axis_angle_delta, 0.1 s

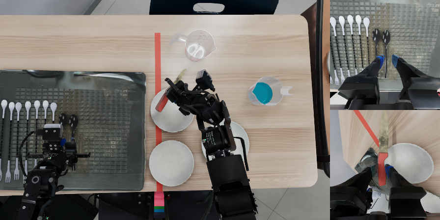R 405 -36 82, 31 45 -84, -55 -64 -54, 19. L 257 272 70, 45 1 -90, 1 -100 0, 20. Camera 295 11 857, 7 -4 -100, 1 -100 4

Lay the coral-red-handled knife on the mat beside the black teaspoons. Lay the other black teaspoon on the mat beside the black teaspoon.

right position: 0.0 -0.2 -0.1; rotation: -0.80 0.13 -0.58 0.4; gripper: 0.0
left position: 0.0 0.0 0.0; gripper: 2.1
